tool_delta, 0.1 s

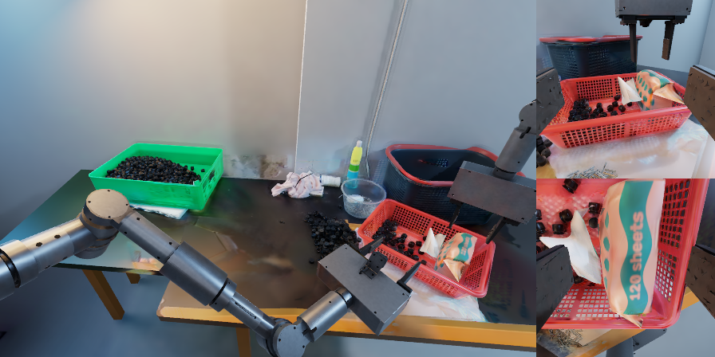R 505 458 460, 1 100 0, 75 -1 -66, 71. L 275 442 367, 81 -1 58, 58 0 -81, 78. Base. Camera 606, 0 55 83, 100 0 0

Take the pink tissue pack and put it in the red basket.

done
